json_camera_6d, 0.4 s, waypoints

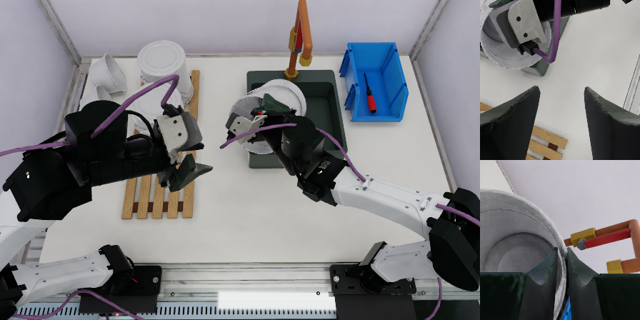R 56 -136 819, -47 -75 47, 40 -65 -64, 7. L -64 -5 640, 85 -19 49, 36 89 -29, 40. Camera 943, -1 -48 -88
{"right": {"position": [0.056, -0.136, 0.819], "rotation": [-0.786, 0.118, -0.607, 0.399, -0.654, -0.643], "gripper": 0.007}, "left": {"position": [-0.064, -0.005, 0.640], "rotation": [0.382, -0.422, -0.822, 0.363, 0.887, -0.287], "gripper": 0.040}}

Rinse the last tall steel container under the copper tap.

{"right": {"position": [0.012, -0.151, 0.771], "rotation": [-0.671, -0.073, -0.738, 0.492, -0.788, -0.370], "gripper": 0.000}, "left": {"position": [-0.075, -0.015, 0.620], "rotation": [0.428, -0.448, -0.785, 0.378, 0.878, -0.295], "gripper": 0.039}}
